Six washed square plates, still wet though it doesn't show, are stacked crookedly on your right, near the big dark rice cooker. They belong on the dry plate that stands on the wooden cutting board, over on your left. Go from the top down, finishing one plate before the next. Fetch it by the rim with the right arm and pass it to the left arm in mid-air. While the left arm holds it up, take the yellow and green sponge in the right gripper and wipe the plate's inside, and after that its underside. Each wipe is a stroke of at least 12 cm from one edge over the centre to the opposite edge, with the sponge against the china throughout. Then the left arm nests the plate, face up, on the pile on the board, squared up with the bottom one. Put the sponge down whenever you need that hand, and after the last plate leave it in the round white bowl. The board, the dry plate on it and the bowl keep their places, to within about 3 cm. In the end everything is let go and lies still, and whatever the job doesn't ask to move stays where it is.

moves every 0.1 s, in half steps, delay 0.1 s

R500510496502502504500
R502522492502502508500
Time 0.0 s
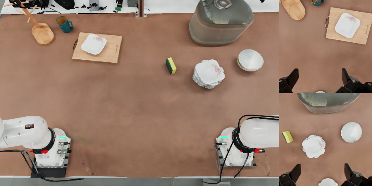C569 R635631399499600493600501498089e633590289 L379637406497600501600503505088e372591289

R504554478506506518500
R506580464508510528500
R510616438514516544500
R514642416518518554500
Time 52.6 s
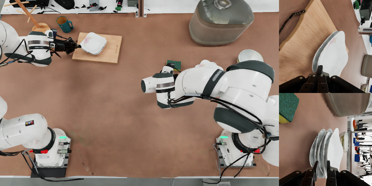C569 R580737369585539535538408508020e575616292 L394741430569560541550420533000e357611328

L500524528506496502500
L500524528506496502500
L502524528506496500500
L502522524506496500500
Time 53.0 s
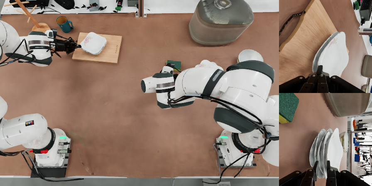C569 R580737369585539535538408508020e575616292 L394741431568560542550420533000e357612329

L500518518
L498512510
L496504504
L496496500
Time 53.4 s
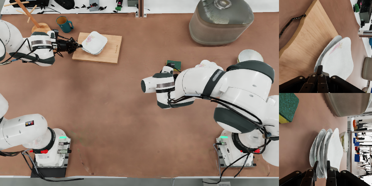C569 R580737369585539535538408508020e575616292 L395744434568559544549419532000e357615331

L498496496
L498496496
L498496494
L498496494
L498496494
L498496494
L498496494
L498496494
L496490492
L494484490
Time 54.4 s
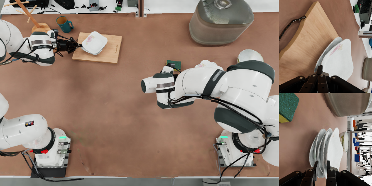C569 R580737368585539535538408509020e575616292 L394744434568559544550419532000e357615331

L494462490
L494438488500504502500
L510412498502510510540
L526396504502518518540
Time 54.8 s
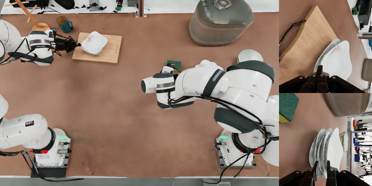C569 R580737368585539535538408509020e575616292 L393739435567559545551420530000e358612328

L560408524506532538540
L584428544508542554540
L606458570514550570530
L620480593518556576517
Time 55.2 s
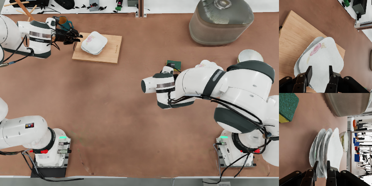C569 R580737368585539535538408509020e575616292 L401727438561570537570430517045e365607324

L622502609522558580505
L619520621522560580500
L609540624522556578500
L601552624522554574500
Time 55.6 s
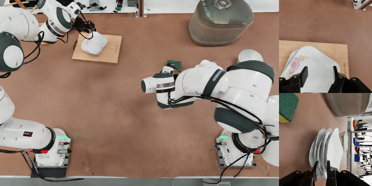C569 R580737369585539535538408509020e575616292 L420723449538588529592465484056e379611327

L576570602516542560500
L552582582512532546500
L516590556506516530500
L492590534502506518500
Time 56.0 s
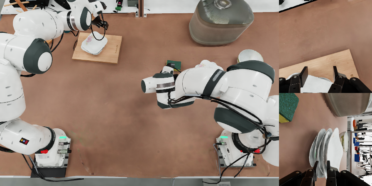C569 R580737369585539535538408509020e575616292 L435732460518593531591496459056e394624335

L480574518500500510500
L478558510502498506500
L484538508
L486528506
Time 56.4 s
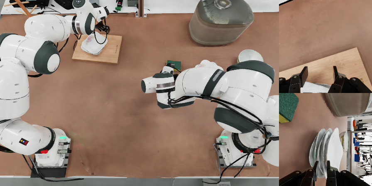C569 R580737369585539535538408509020e575616292 L434741461516594530591498459056e396629338

L486520506
L488516506
L488516506
L490514506
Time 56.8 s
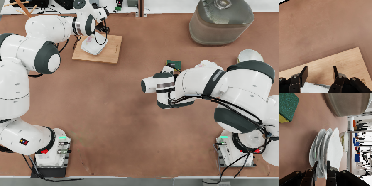C569 R580737369585539535538408509020e575616292 L433742461515594531591498459056e396630338

L490514506
L492514506
L498512504
L502508502
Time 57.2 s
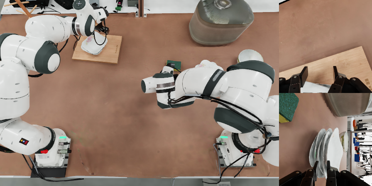C569 R580737369585539535538408509020e575616292 L432743461514594531591500459056e395630339

L504502502
L504498502
L502496502
L502496504
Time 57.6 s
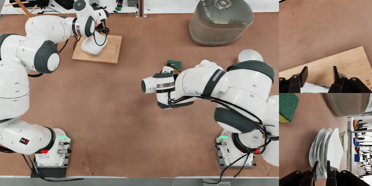C569 R580737369585539535538408509020e575616292 L432744461514594531591500459056e395631339

L500496504
L500496502
hold
hold
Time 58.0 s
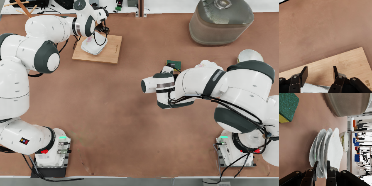C569 R580737369585539535538408509020e575616292 L432743462514594532591500459056e395631339

hold
L496502498
L492504498
L486506498
L482508496
L478510494
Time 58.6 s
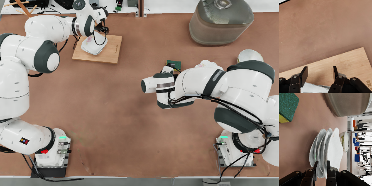C569 R580737369585539535538408509020e575616292 L431743462514594532592500460056e394631340

L476512492
L476512490
L476512490
L478512490
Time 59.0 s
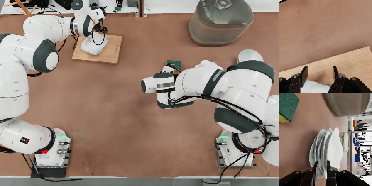C569 R580737369585539535538408509020e575616292 L427745462514594531592499461056e393631340

L478512490500506502500
L482510488500506502500
L484508488502506502500
L490506490502506500500
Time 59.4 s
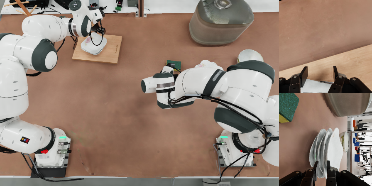C569 R580737369585539535538408509020e575616292 L424746462513594531592500461056e392631340

L494504488
L496504488
L498502488
L498502488
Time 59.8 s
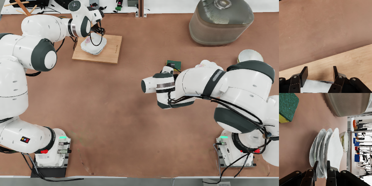C569 R580737369585539535538408509020e575616292 L424746462513594531592500461056e391631341

L498502488
L498500490
L498498490
L498496492
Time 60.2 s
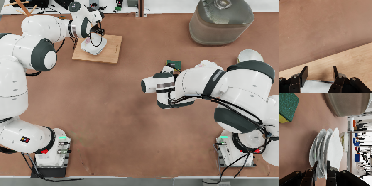C569 R580737369585539535538408509020e575616292 L424747462514594531591501459056e391631341

L500494492
L500494494
L500494496
L502496498
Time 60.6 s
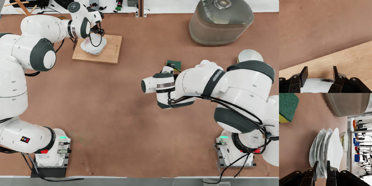C569 R580737369585539535538408509020e575616292 L423747461514594531591501458056e391630340

hold
hold
hold
hold
R506504504 L502496502
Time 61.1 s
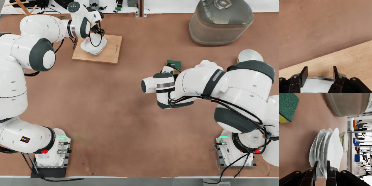C569 R580737369585539535538408509020e575616292 L423746461514594531591500459056e391629340

R514506506500502498500 L502492504
R530508514 L504472506
R544510522502504498500 L504454510
R550512526 L504430508
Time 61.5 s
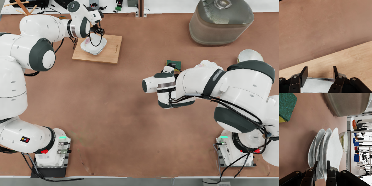C569 R582737370585538535538408508020e575616292 L424745461514594532591500459056e391629339

R552514526 L502412506
R542512520 L500420504
R530510514 L498434502
R516504508 L494464502
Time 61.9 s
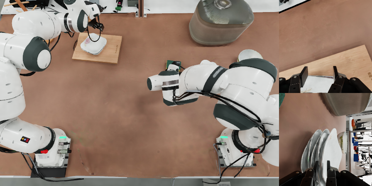C569 R590738373586537535537407507020e576616294 L425732462516594532591499458056e390624336

R506500504 L492488502
L492502502
L490506502
L490506502
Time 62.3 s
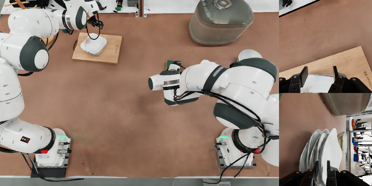C569 R590739373586537535537407507020e576616294 L425730461516594531591498458056e389622335

L492504504
R502500502500502500480 L494504504
R502500502500502500480 L498502506
R502500502500502500481 L500502506
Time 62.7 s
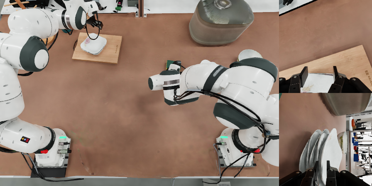C569 R590739373586537535537407507010e576616294 L424730461515594531591499458056e389622335

R502500500498502500491 L502502504
R500500500498502500491 L502502506
R498500500500502500491 L502502506
R498500498 L502502506
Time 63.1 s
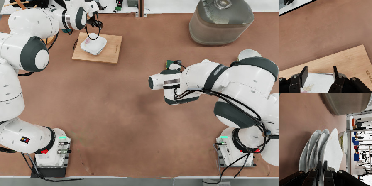C569 R591739374586538534538408507010e576616295 L424730461514594531591500458056e390622335

L500502506
L500502506
L500500504
R498492500
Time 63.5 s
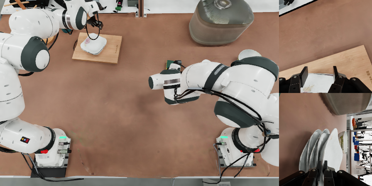C569 R591739374586538534538408507010e577616295 L424730462514594531591500459056e390622335

R498486500
R494466500500498498491 L506492492496502498476
R488446498 L510486484492504496476
R464416496500486500491 L524464462484510488476
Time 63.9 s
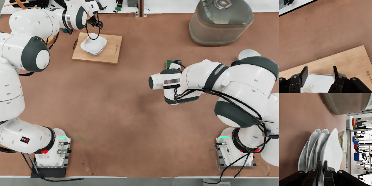C569 R591737373586537533538408506010e578614294 L424730461514595530591500458041e389622335

R442394494498476500491 L538442442478514480491
R408376486496458500491 L556410412466522468500
R386368476496444498491 L568382388458528460500
R366366467496432498491 L577362372452532454500
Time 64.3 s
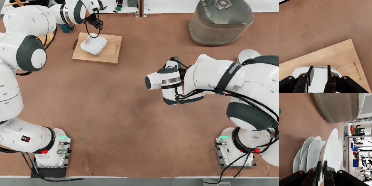C569 R578722375580538547537408510010e585607290 L430723452523596513587485454032e386619334

R356370461494426496491 L583354368452534452500
R350378461494420496491 L589356368452534448500
R348384463494420494491 L593362370452534448500
R344400465494416494491 L595366374452532446500
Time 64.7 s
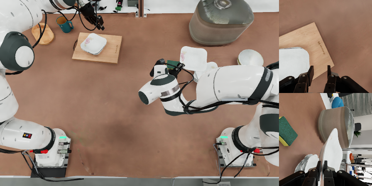C569 R554703371556537574531408523010e596599283 L441702432541589481574455451032e381615332

R336416465494414494491 L595366378452532446500
R326436465494410494491 L596380386458530450500
R320446461496408494491 L598394394462526452500
R318454459496406492491 L602424404472520460500
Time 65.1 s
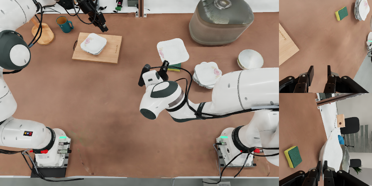C569 R530692368524537590520408533010e605594280 L451687414551574457559433455032e379615332

R318458459498408492491 L602444408478514466500
R344464463498420490491 L594466422486508474500
R366468469498430490491 L582478430492502480500
R402474480500448492491 L564484444496498484500
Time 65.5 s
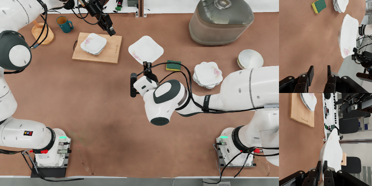C569 R501686362479538590501408539010e609593280 L464681401555562444547422459032e381616332

R424476486500462494491 L550486458498496488500
R452482492502478494491 L534482470500496490500
R468488494502486494491 L524478478502494490500
R476490494502490494491 L520476484502494488500
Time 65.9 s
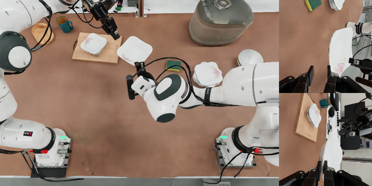C569 R494684361468539587496408540010e610593281 L468682398554561443546421459032e382615331

R480494494502492494491 L520476486502494488500
R480494496502492494491 L520476486502494488500
R480494496502492494491 L520478486502494488500
R482494496502494496491 L512484484502496492500
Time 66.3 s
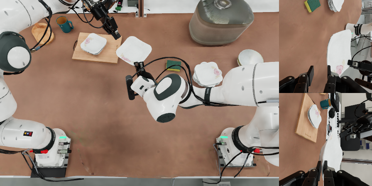C569 R493683361467539586493408539010e610593281 L470680398557560444545420460032e381614330

R488496498 L504492484
R492500500 L500502488
R496504500 L498506494
R496504500 L500508498
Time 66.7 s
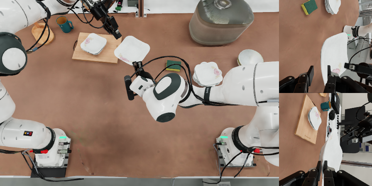C569 R491682361466539586492408538010e610593281 L470678396559560445544420460032e381611328

R498506500 L502506502
R498506500 L502502504
R498504500 L504498504
L504498504
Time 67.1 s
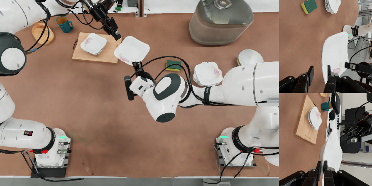C569 R491683360466539586492408538010e610593281 L470679395559559445544420460032e380611328

L502498506
L502498506
L502498506
L502500506
L502500504
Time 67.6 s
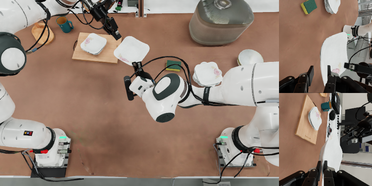C569 R491683361466539586492408538010e609593281 L470679395559559445544420460032e380611328

L502502504
L502502502
hold
hold
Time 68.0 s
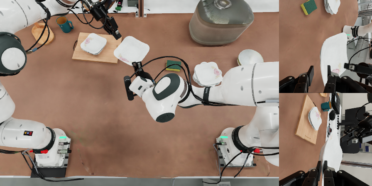C569 R491683361466539586492408538010e609593281 L470679396559559445543420460032e381611328

hold
hold
hold
hold
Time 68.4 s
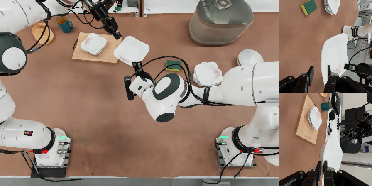C569 R491683361466539586492408538010e609593281 L471679396559559445543419460032e381612328

hold
L504506492
L510512486500500500500
L526528472500498498500
L540542460
L548550456
L546550454502496496500
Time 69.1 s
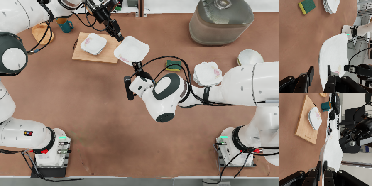C569 R491683361466539586492408538010e609593281 L476683392559558444543419461032e382612328

L532538464
L516526474506498496500
L504514486506498498500
L498506492506498498500
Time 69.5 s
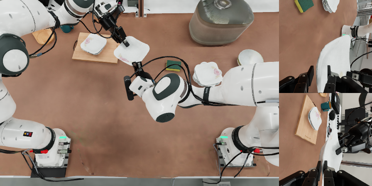C569 R491683361466539586492408538010e609593281 L480687388560557443542418462032e383612328

L496502494506498498500
L496502494506498498500
L496502494506498498468
L496502494506498498468
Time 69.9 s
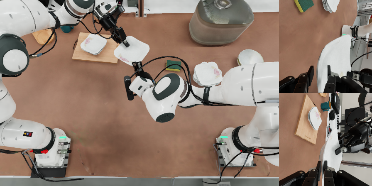C569 R491683361466539586492408538010e609593281 L481688388560557444542418462032e383612327

L496502492506498500468
L494500492504498500484
L494498494502498502490
L496498494500498500490
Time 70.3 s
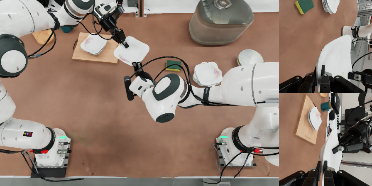C569 R491683360466539586492408538010e609593281 L480688388561558446542419460010e383610326

R502502504 L498500498500500500490
R504502506
R504502506
R504502506
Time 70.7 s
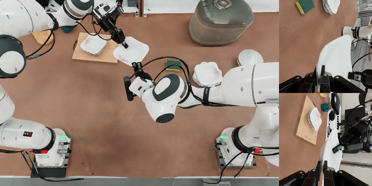C569 R491683360466538586492408538010e609593281 L480688387561558446542419460010e383609325

R504502506
R504502506500500500521
R504502506500500500521
R504502504500500500521
R500502500498498500510
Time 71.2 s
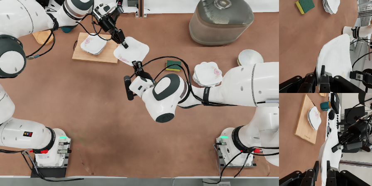C569 R492682362467538586493408538031e609593281 L480688387561558446542419460009e383609325

R496504492
R494504490 L500498502
R494504490 L500498504
R494502490 L500498504
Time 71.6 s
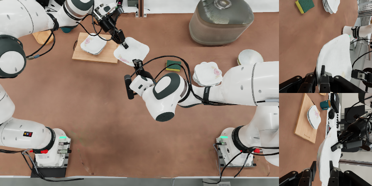C569 R492683362467539586492408538030e609593281 L480688387561558446542419460009e383609325

R496502492 L500498504
R498500494 L500498504
L500498504
R502496492 L502498504
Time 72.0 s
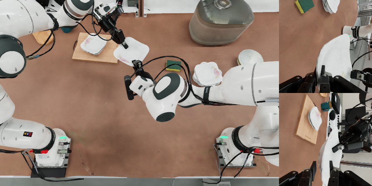C569 R491683361466539585492408539030e609593281 L480688387561558446542419460009e383609325

R506494486
R518490476498502498500 L498500506502494498491
R532486466496502498500 L494502510504486498491
R562496468486508496540 L482502522512470492491
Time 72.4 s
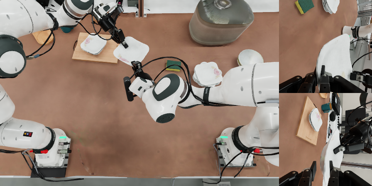C569 R490683359464539585492408539030e611592281 L480688388561558446542419460009e382608324

R592508474476512494540 L472500530518454486491
R624532499460516492540 L456496526524442486491
R644554521448518490540 L440494518526438488491
R660574545440522490533 L440496502522448492491
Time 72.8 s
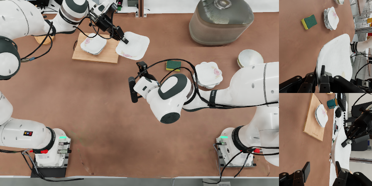C569 R501687357471552580492415552068e617591281 L479687397578554468543418463009e380604318

R664584559436524490521 L446500492518460498491
R658590565434524490508 L460504484510474502491
R648590565434522492500 L472504486506484502491
R636590573434522492500 L482504488504490502491
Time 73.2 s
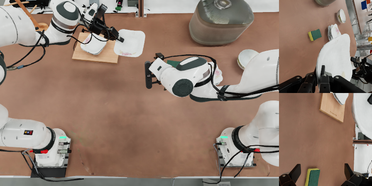C569 R525701369484578561495438578089e624590284 L474687397582555483546419464009e378598309

R624588577438520494500 L484504492504492502491
R582566554456514496500 L486504494504492502491
R570568562460514496500 L486502494504492502491
R540554544472510496500 L488500492502494502491
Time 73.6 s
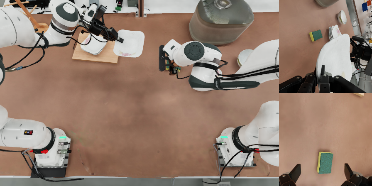C569 R541710378491591541501459591089e624591287 L474687397582555484547419464009e378597308

R550562568464512494500 L492498490
R538546558474510494500 L496496492
R554560576466512492500 L500498498
R568574588458514490500
